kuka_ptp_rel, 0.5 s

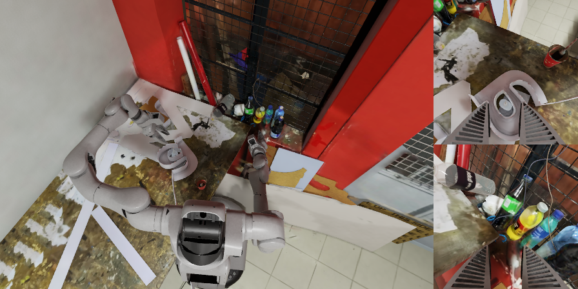R joints -76 -5 -4 -106 -34 -35 22, 647 -234 142, 86 3 -51, 30 -84 46, 52. L joints -3 76 75 -99 -24 23 -77, 501 265 290, 2 -42 -91, -100 -5 0, 49. Camera -183 -50 1529, 47 3 -88, 7 -100 1

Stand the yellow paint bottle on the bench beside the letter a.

R: PTP_REL {A1 10.83, A2 10.18, A3 9.21, A4 15.64, A5 9.20, A6 2.52, A7 -8.14}
R: GRIP(59.0)
L: GRIP(50.4)
